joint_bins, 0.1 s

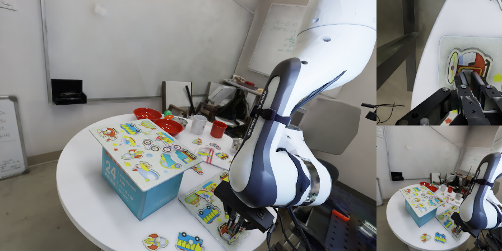R joints 3 46 18 -147 54 196 52, 327 71 31, -2 -1 -100, 100 3 -2, 11. Camera 254 499 485, 56 -72 -42, -69 -68 24

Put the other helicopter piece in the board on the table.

128 128 127 128 127 128 129 1
